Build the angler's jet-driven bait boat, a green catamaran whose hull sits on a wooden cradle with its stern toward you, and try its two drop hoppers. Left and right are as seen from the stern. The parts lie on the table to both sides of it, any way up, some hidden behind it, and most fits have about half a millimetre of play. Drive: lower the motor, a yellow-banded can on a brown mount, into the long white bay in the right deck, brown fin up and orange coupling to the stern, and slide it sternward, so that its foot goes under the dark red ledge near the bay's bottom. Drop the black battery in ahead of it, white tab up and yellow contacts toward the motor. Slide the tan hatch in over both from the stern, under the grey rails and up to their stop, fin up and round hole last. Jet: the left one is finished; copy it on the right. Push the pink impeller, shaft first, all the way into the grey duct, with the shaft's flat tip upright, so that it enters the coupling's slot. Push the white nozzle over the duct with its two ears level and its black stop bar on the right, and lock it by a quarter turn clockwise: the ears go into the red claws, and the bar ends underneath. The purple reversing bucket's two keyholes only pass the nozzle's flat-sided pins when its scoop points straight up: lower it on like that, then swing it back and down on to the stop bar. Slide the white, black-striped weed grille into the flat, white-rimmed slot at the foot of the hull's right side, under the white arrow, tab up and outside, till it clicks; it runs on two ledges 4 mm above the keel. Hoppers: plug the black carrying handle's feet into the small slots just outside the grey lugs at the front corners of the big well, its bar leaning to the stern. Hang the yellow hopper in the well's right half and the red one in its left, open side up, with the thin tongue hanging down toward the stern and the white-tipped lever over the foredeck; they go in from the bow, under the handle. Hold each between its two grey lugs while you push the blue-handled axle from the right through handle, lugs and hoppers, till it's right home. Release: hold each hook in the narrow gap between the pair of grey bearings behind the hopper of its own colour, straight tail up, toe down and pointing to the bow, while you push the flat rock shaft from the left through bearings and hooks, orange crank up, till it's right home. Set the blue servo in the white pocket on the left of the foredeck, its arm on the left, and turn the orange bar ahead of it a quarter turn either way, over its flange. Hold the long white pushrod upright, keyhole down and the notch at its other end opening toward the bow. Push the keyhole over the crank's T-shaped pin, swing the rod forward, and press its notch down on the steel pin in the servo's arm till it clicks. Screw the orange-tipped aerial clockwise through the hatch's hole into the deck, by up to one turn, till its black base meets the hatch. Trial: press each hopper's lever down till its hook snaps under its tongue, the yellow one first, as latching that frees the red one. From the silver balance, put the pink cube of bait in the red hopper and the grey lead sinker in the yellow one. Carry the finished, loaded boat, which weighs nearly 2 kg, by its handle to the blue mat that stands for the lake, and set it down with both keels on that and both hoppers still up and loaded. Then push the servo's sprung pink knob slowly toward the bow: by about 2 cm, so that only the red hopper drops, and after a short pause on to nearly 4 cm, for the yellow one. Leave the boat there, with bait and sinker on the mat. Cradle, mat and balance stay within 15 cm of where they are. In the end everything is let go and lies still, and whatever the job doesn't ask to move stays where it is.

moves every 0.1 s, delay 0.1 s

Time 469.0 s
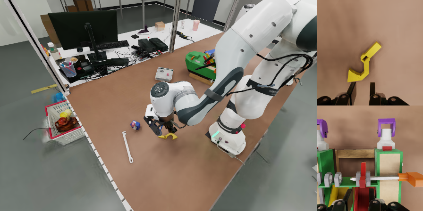C547 R637631502497600503442501419028e753542536 L524667354520597515442499582024e597522354

hold
hold
hold
hold
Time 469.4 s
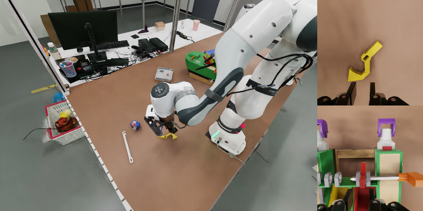C547 R637631502497600503442501419028e753542536 L524668354521597515442499582024e597522354

hold
hold
hold
L498513500
L497525500499501500500
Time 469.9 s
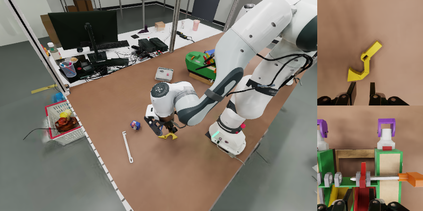C547 R637631502497600503442501419028e753542536 L524668354520597515442499581024e596522354

L498524500
L500528500500503499500
L500528500500504499500
L499527500501504499500
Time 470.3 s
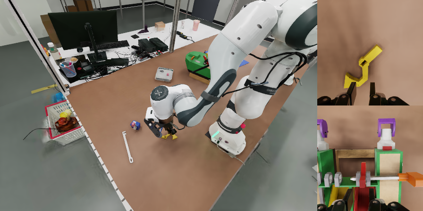C547 R637631502497600503442501419028e753542536 L524674355520597514441500581024e590523357

L500525500501504499500
L500521501501504499500
L499517501501504500500
L498513502501504500500
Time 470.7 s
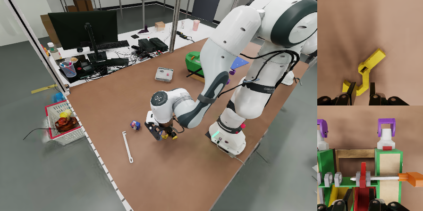C547 R637631502497600503442501419028e753542536 L525681354521597514441501581024e584525361

L498512503501503500500
L499511504501503500500
L499512504501503500500
L499511503501503500500
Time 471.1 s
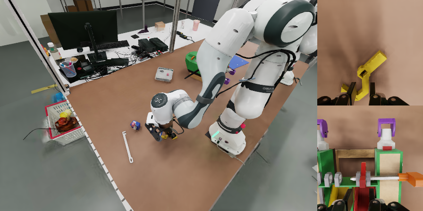C547 R637631502497600503442501419028e753542536 L525683355521597514442501581024e581526363

L499509503501503500500
L499506502501503500500
L498504502502503500500
L498503503502503500500
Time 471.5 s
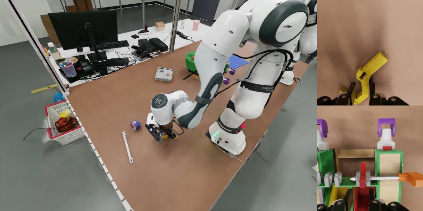C547 R637631502497600503442501419028e753542536 L525685355521597513442502581024e579526364

L497502503502503500500
L498502501
L498501500
hold
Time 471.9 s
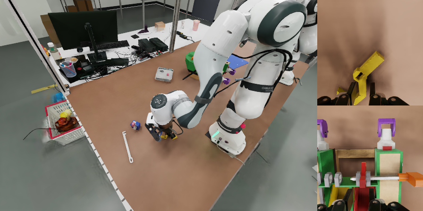C547 R637631502497600503442501419028e753542536 L525686356521597514444501583024e578527365

hold
hold
hold
L501499501
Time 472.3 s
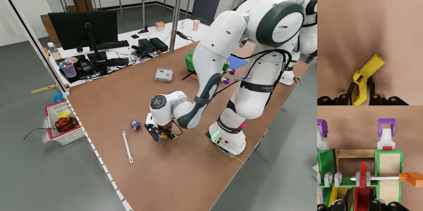C547 R637631502497600503442501419028e753542536 L524686355521597514444500583024e578527365

L501499501
L501499501
L501499501
hold
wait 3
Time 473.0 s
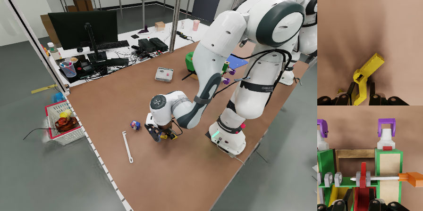C547 R637631503497600503442501419028e753542536 L525686355522597514444500583024e578527365

R502489500498502503500 L501500500500500500476
R504477500496505505500 L501500500500500500476
R508467501495507507500 L499485503500501501478
R513460502493508509500 L498470506501502501488
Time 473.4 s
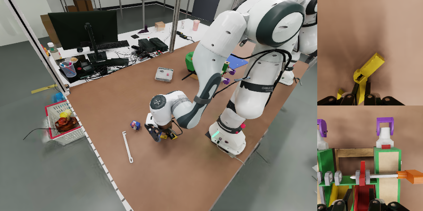C547 R637629503495600502440499420028e755541536 L525686355522597514444500583011e578527364

R518463503493507509500 L494462517502505502490
R521469504494507508500 L490459527503507503490
R523475504494506507500 L489461534503509503490
R520486502496505505500 L493472527502507502490
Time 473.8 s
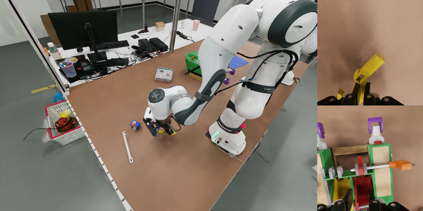C547 R638617503488599497435490424028e762536536 L522678360521596516450497586010e584524362

R519487502496505505500 L494475529501508502490
R519486502495505505500 L494476531501509502490
R519483502494506506500 L493473536502511502490
R517486503495505505500 L494478528501509502490
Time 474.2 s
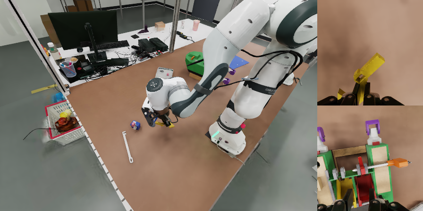C547 R641613504484599494432485428028e768531536 L519670369521596518458492590010e590523360

R518485504496505505500 L495477529501510502490
R519484504495505506500 L496477530502511502490
R520482504495505506500 L495474535502513503490
R518486505496504505500 L496479528502511503490
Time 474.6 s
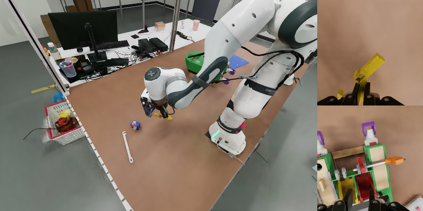C547 R643607504480598491430480432028e774528535 L517664379521596519467488594010e593522360

R518486505496504506500 L497479530502511503490
R518485505495504506500 L499478532503512502490
R519484506495504507500 L499476537504514502490
R517487506496503506500 L499481530503511502490
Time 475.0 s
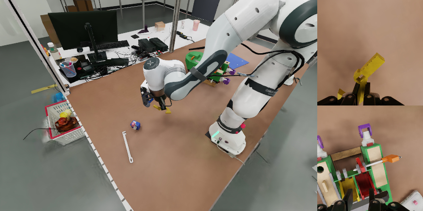C547 R646602505476596488427474437028e781525533 L515658389521596520478485596010e595522360

R518487507496503506500 L501481533504511502490
R519486508496504507500 L502480536505512502490
R519485509495504507500 L503478541506514503490
R517488510497504506500 L503482533504511502490
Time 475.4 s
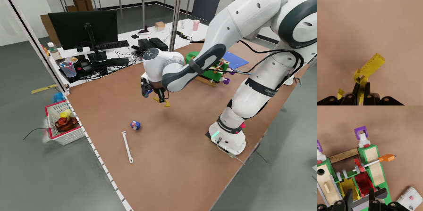C547 R650597505472595484426468441028e788523531 L515652399522595522490480598010e596521360

R518488511496504506500 L505482534504511502490
R518487511496505507500 L507481536505512502490
R519486512495505508500 L508479541506513502490
R516489512496504507500 L506483532505511502490
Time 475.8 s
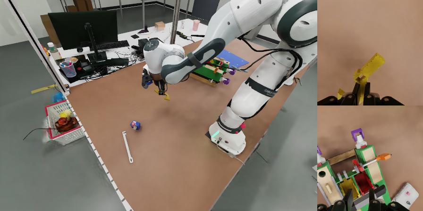C547 R653592506468593481424463446028e795522529 L516647409522595523502475597010e598521361

R518490513495505507500 L508484533505511502490
R518491515494506508500 L510483534505512502490
R520490516493507509500 L513482540506514502490
R517493515495506508500 L511485532504511502490
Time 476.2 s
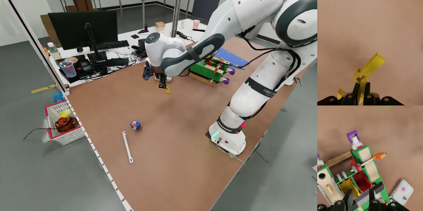C547 R656588508462590477424456453028e801521527 L518642420524594526514470594010e598521362

R514497512498504506500 L513485533505511502490
R510501508500502504500 L515485533505512502490
R507503505500501503500 L518483538506513502490
R504504505500500503500 L514486530505510501490
